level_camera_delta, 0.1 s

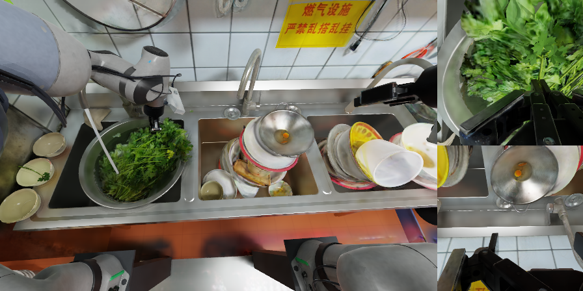R 384 303 302, -5 86 51, -100 -1 -7, 88. L -262 628 427, -27 95 -16, 37 -6 -93, 5. Camera 937, 3 87 50, 100 -3 0

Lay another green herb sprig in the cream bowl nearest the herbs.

L489492488501500500499
